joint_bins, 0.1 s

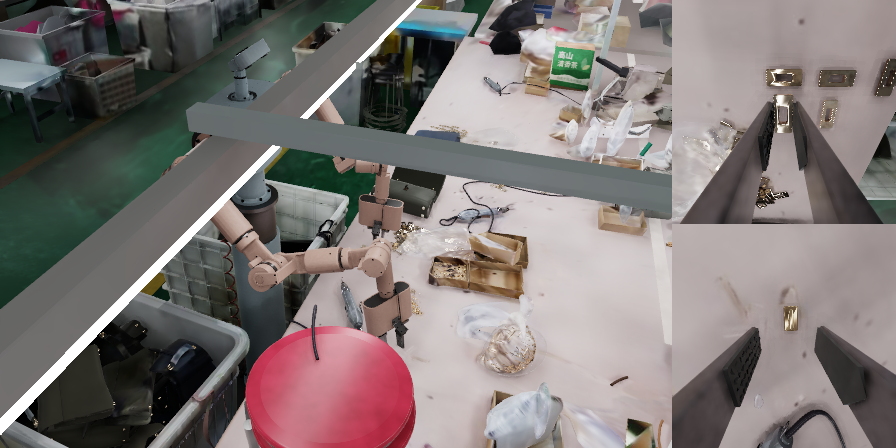R joints -38 78 75 -58 15 97 36, 618 -367 53, 18 -8 -98, -52 -85 -3, 49. L joints -130 -101 152 -80 -33 105 19, 432 104 40, -1 -3 -100, -100 -4 1, 17. Camera 872 -1534 1286, -28 78 -56, 94 34 0

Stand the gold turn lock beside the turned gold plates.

129 128 128 130 127 126 128 151 130 127 125 128 132 130 130 30
